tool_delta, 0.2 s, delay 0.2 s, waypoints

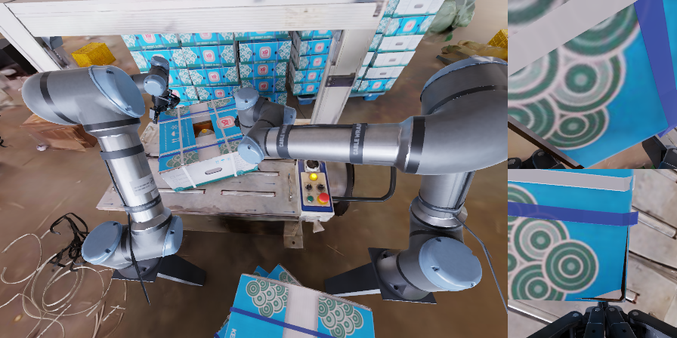R -18 615 544, 5 99 12, 92 -9 37, 0. L -552 620 822, -41 91 -10, -15 -17 -97, 88. Camera 757, -3 80 60, 100 4 0

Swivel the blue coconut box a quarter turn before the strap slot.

R501502498500500499500 L498510502500500500499
